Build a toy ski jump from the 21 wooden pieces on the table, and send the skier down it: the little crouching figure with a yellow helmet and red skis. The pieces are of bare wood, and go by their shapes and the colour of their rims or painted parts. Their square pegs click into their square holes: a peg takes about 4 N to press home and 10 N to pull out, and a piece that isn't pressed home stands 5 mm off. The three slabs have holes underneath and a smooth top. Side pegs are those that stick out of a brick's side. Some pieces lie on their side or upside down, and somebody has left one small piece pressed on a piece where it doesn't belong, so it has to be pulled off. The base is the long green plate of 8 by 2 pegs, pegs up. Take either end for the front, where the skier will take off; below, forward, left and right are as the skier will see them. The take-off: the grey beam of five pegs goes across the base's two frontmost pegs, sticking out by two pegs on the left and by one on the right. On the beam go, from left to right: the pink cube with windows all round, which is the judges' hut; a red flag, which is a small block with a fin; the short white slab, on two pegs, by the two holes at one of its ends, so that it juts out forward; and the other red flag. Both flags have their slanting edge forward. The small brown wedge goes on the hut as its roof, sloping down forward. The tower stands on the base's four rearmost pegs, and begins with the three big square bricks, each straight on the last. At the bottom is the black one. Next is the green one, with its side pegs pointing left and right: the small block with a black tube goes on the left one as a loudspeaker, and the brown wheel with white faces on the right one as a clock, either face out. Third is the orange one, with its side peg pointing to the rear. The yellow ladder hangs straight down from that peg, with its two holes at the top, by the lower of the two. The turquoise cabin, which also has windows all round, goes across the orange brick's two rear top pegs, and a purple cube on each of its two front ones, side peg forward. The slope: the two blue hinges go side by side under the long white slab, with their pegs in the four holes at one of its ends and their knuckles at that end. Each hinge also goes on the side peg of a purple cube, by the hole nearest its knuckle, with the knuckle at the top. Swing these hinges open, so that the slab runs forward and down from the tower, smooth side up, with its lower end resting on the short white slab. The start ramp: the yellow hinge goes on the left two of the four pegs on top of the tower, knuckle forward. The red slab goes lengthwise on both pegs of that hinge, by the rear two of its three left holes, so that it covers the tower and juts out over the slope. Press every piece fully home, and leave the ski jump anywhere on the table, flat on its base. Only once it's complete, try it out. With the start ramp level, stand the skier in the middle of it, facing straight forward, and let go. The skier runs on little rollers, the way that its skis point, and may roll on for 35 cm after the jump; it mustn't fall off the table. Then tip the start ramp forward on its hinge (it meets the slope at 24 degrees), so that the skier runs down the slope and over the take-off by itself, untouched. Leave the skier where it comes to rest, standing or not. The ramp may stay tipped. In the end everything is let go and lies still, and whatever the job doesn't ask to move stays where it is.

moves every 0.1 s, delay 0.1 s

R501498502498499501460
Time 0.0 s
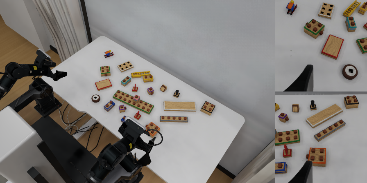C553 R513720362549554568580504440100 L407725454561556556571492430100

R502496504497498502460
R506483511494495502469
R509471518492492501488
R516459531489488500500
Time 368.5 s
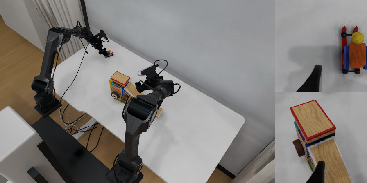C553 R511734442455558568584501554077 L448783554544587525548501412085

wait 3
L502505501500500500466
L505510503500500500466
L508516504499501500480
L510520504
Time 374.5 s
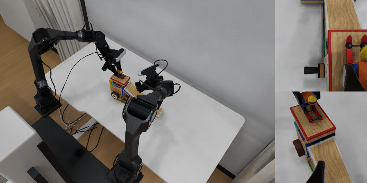C553 R511734442455558568584501554077 L480741463543586474449500414028

L500509500
L499509500
L499508500501500502490
L499506500
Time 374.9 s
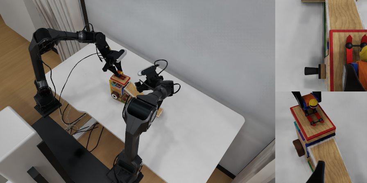C553 R511734442455558568584501554077 L481743463543587475449500414028

L499505500
L498504501
L498504501
L498503501
L498503501
L498503500
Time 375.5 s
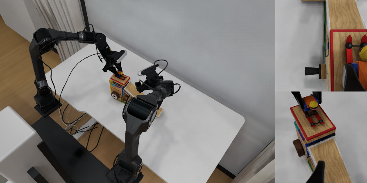C553 R511734442455558568584501554077 L481744463543587475449501414028

L499502500
hold
hold
R501495497 L499501500500500501540
R503491494500502500500 L499501500500500501540
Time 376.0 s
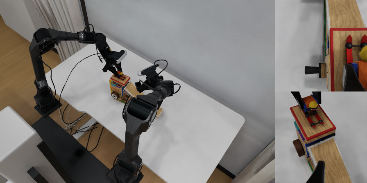C553 R511734442455558568584501554077 L480744463542587475449501414031

R506480485501504500500 L497495501500500500540
R508471477501507500500 L495489502500500500540
R508464466500509501500 L494475504501500500525
R508461460499511501500 L493462508502499501510
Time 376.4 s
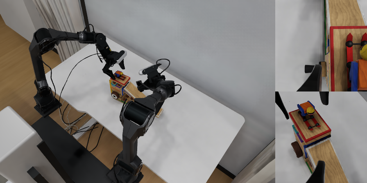C553 R514726438460557572587499549077 L480744463541588476448501414089

R506466460498511501500 L513463495506499504500
R504473464498510500500 L531472482509498507500
R502484473498507500500 L531496467509498512500
R501491480498505500500 L521516460507499516500
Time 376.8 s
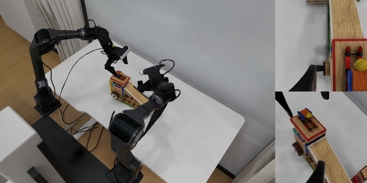C553 R516714427468557576592499539077 L486735461537591483449505414095

R500497488498503501500 L506530471504499514500
R499500493 L500534484502499510500
R499502496 L499526495500499504500
R500502497 L501520500
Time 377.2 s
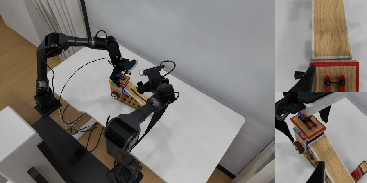C553 R516712424471557577593500536077 L488744451522597487448500415095

R500502497 L503510501
R500502497 L503503501
R500502498 L502499500
L502498500
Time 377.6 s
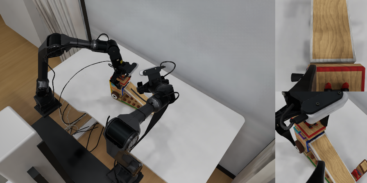C553 R516712423471558576593500536077 L488748451521597487449500414095

L502498500
L501498500
hold
hold
hold
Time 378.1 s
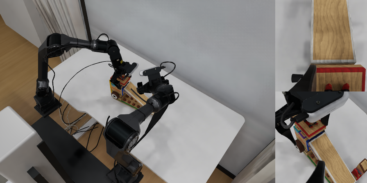C553 R516713423471558576593501536077 L488748451522597487449500414095

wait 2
L500502501
L500505501
L499511500500500501500
L498516500500501503500
L497519500500501504500
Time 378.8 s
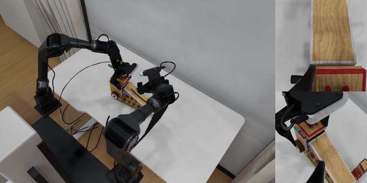C553 R516713423471558576593501536077 L488750451522597487449500414095

L497520499500501504500
L496517499500500504500
L495515499500500504500
L494512500500500504500
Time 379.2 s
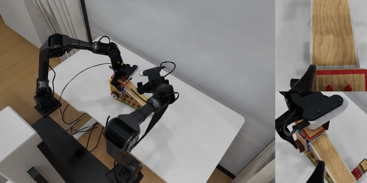C553 R516713423471558576593501536077 L489752450522597487448500415095

L494511500500500504500
L494510500500500504500
L494510500500500504500
L494509500500500504500
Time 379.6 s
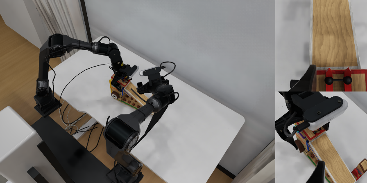C553 R516713423471558576593501536077 L489753450522597487448500415095

L495507500500500503500
L496504501
L496503500
L497503500
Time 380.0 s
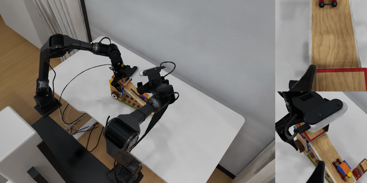C553 R516713423471558576593501536077 L489754450522597487448500415095

L497503500
L497503500
L497503500
L497503500
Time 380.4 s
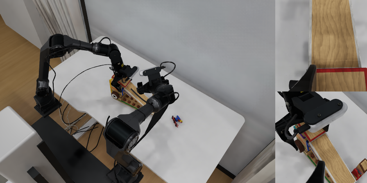C553 R516713423471558576593501536077 L489754450522597487448500415095

L497502500
L497502500
R500501496498502500522 L497496500499499502505
R501503492496504500522 L497489499499499502505
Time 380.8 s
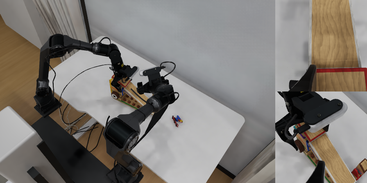C553 R516713423471558576594501535082 L489754450521597487448500415096

R503507483492509501511 L496473504500497500500
R505511476489514501500 L496457510501494498500
R511514465486522501500 L486444526502485493500
R516516458484528501500 L480433539503477487500
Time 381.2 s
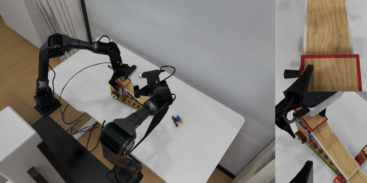C553 R516715416477565573596505526099 L485750451516598487451497413099

R522515454486533500500 L470433546504471483500
R526513452487536499500 L461440546504468483500
R529509451492538497500 L454448543505466482500
R531505452495540495500 L451452541506465481500
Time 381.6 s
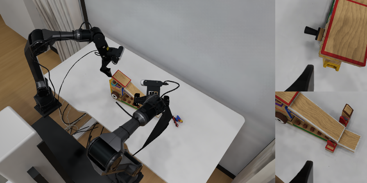C553 R521720400501577564599507491099 L470734465527596498482503402099

R531501455500538494500 L448457536506464480500
R530498460503536493500 L445461532507463479500
R524495468505529493500 L442467526508463478500
R522493474506524494500 L441470522509463477500
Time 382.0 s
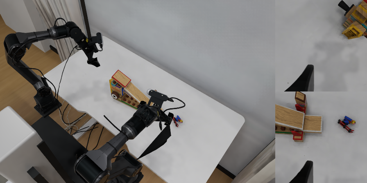C553 R530721385530578555587501451099 L449726475537592516525507403099

R516493483506516494500 L444476516509465477500
R511494490505511495500 L448479512510466477500
R508495496503506496500 L458483508510471480500
R506495500502503497500 L467484507510476482500
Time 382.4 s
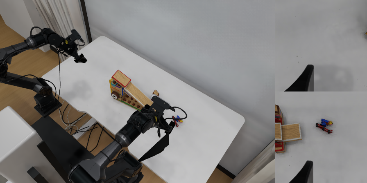C553 R534720378544574551576500435099 L428724478541583537563504422099

R504495503502500498500 L479484507509483485500
R503495504502500498500 L488483506509489488500
R502495504502499498500 L497481505508495490500
R502495504502499498500 L503480506508498492500
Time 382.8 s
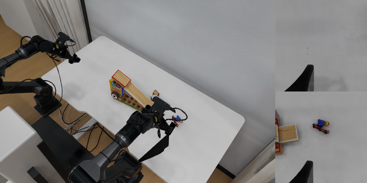C553 R534720377545573551575500434099 L418725478539578549578500437099

R502496503 L505480506508500494500
R501497503 L507480506507501494500
R501498502 L507480505507501494500
L507480505507502494500
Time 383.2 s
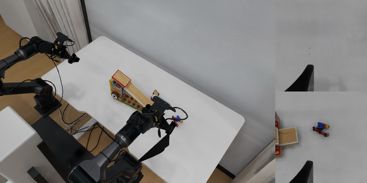C553 R535719378546572552575499434099 L417725479539577550579499439099

L507482504506501495500
L506486503504501496500
L503491503503500498500
L501496502
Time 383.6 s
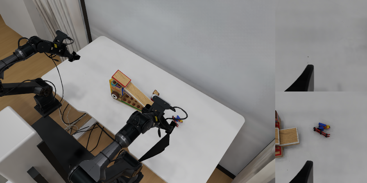C553 R535719378546572552576499435099 L419721480543573553579499438099

hold
hold
hold
hold
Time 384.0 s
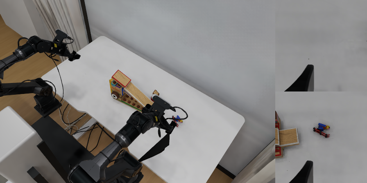C553 R535719378546572552575499434099 L419720480543572554579499438099

hold
hold
hold
hold
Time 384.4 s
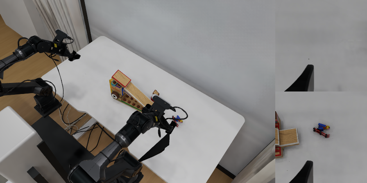C553 R535719378546572552575499434099 L419720480543572554579499438099

hold
hold
hold
hold
